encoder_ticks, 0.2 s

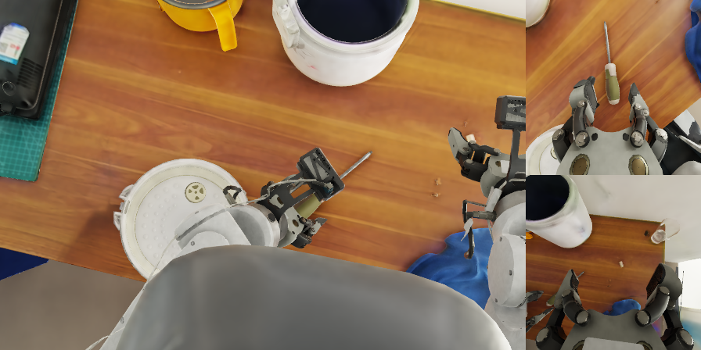R joints -90 -79 92 -126 -77 -3 64, 451 -245 216, 79 11 -60, 14 -99 1, 121. L joints 98 -95 -63 -107 100 -20 -55, 320 -20 65, 45 -43 -79, -69 -73 1, 55. Camera 177 20 1048, 17 4 -98, 22 -98 0
1023,1153,3100,611,1168,2017,2780,121,3167,966,1332,826,3184,1821,1425,55

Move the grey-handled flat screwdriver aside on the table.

1023,1153,3100,611,1168,2017,2780,121,3161,970,1330,862,3192,1829,1461,54
